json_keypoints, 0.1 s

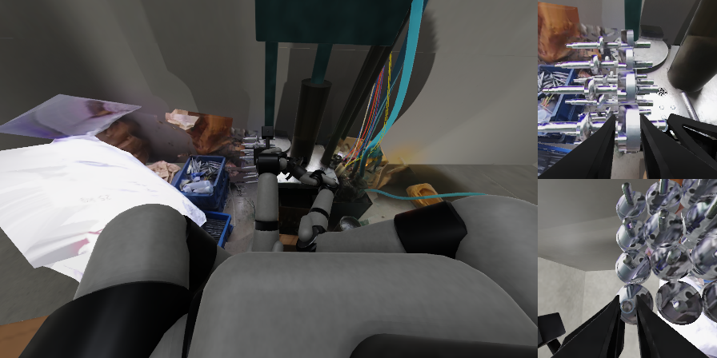R 598 2 183, 62 77 18, -1 24 -97, 17. L 589 57 212, 87 3 -50, 3 -100 0, 26. Base. Camera 64 59 605, 69 -2 -72, 0 -100 3
{"right": {"points": [524.4, -89.5, 161.1, 598.6, -2.0, 200.9, 598.3, 6.8, 165.1]}, "left": {"points": [485.2, 53.6, 272.1, 589.9, 33.9, 212.3, 588.5, 79.7, 212.3]}, "base": [0.0, 0.0, 0.000]}

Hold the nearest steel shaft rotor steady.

{"right": {"points": [524.8, -85.8, 160.6, 598.8, 2.2, 198.7, 598.6, 10.1, 166.6]}, "left": {"points": [485.1, 53.6, 272.1, 589.7, 35.6, 212.2, 588.4, 77.9, 212.2]}}
